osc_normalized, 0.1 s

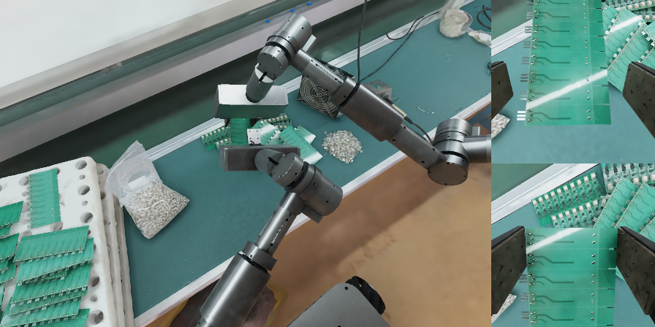R 630 -71 166, 37 -1 -93, -47 -86 -17, 59. L 540 -24 176, 60 -19 -77, -48 -86 -17, 77. Camera 217 215 810, 40 -30 -86, -59 -80 0

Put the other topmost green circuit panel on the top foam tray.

[0.000, 0.000, 0.000, 0.000, 0.000, 0.000, -0.39, 0.009, -0.005, -0.012, 0.000, 0.000, 0.000, -1.00]
